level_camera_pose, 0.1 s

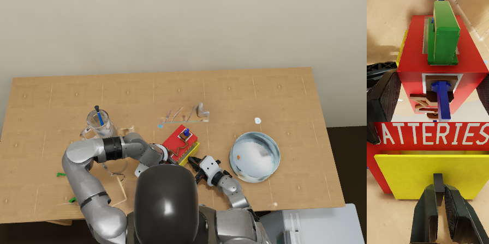R 38 1001 282, -70 32 63, 67 0 74, 9. L -50 953 279, 23 94 24, -74 1 67, 72. Camera 1046, 1 92 39, 100 -1 0
R509750320430532563567500574009 L488738320523594524426501567072

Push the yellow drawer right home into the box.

R508751321429533563566500575000 L488738320523594524426501567031
